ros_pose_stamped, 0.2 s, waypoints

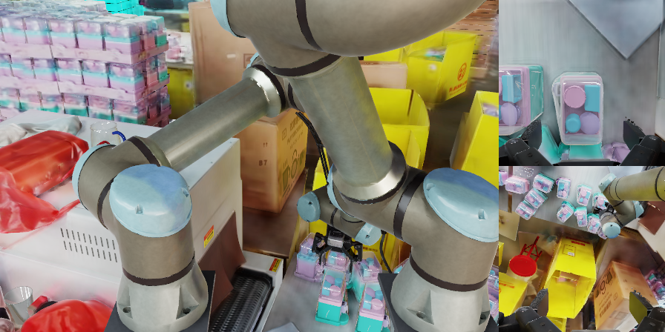R 378 -293 957, 49 -1 -87, 1 100 -1, 87. L 522 -167 184, 0 0 -100, 29 96 0, 88. Camera -564 69 1079, 89 2 -45, 3 -100 0
right_pose: {position: {x: 0.3776, y: -0.2934, z: 0.9575}, orientation: {x: 0.006, y: 0.968, z: -0.005, w: 0.252}}
right_gripper: {position: 0.0875}
left_pose: {position: {x: 0.5224, y: -0.1675, z: 0.1843}, orientation: {x: -0.147, y: -0.989, z: -0.001, w: 0.002}}
left_gripper: {position: 0.0875}

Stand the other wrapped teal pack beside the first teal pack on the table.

left_pose: {position: {x: 0.5235, y: -0.1678, z: 0.2260}, orientation: {x: -0.147, y: -0.989, z: 0.000, w: 0.001}}
left_gripper: {position: 0.0873}
